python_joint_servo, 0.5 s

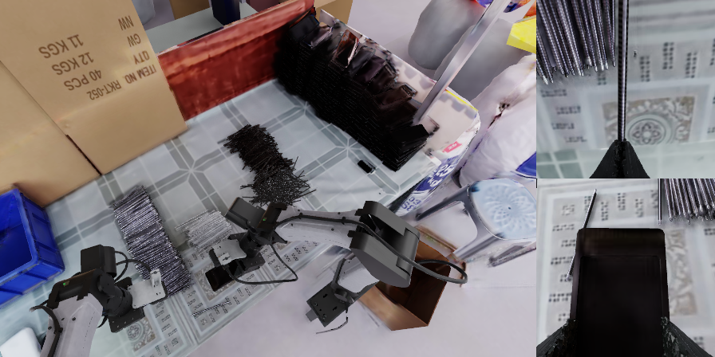R joints 29 85 46 -30 -35 -50, 219 -43 69, -2 65 -76, 100 -6 -7, 51. L joints -14 93 67 -65 0 81, 270 206 80, -1 1 -100, -99 11 1, 3. Camera 9 -16 861, 42 -30 -86, -57 -82 0
right.servo_j([0.503, 1.487, 0.808, -0.520, -0.618, -0.872])
right.gripper.move(0.051)
left.servo_j([-0.251, 1.624, 1.175, -1.128, -0.001, 1.414])
left.gripper.move(0.003)

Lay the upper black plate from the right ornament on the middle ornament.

right.servo_j([0.565, 1.565, 0.798, -0.320, -0.542, -0.766])
right.gripper.move(0.041)
left.gripper.move(0.000)
